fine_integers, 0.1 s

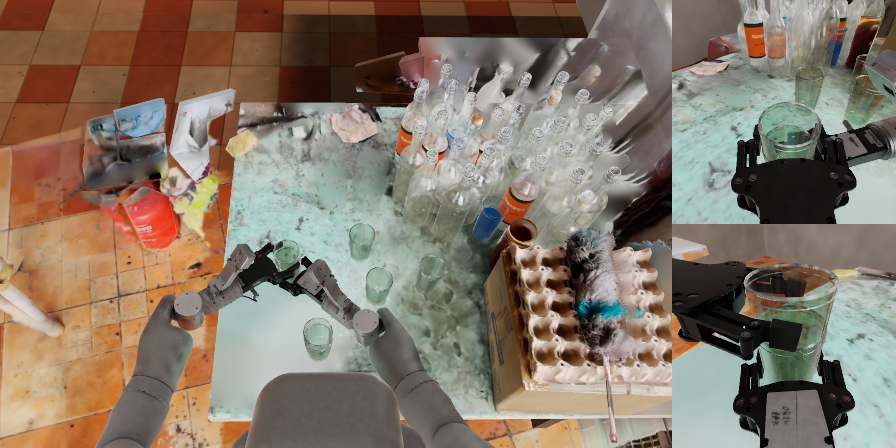R 534 90 59, 67 72 -15, 73 -68 0, 58. L 533 96 128, 60 -79 -16, -80 -60 0, 62. Camera -32 4 1272, 50 -2 -87, -2 -100 2
53413,9048,5896,-18857,-8253,-16140,5797,53285,9556,12847,18227,-9007,15470,6190

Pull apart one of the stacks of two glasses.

53424,8966,5796,-18878,-8266,-16141,4402,53271,9539,13922,18146,-8985,15521,4657
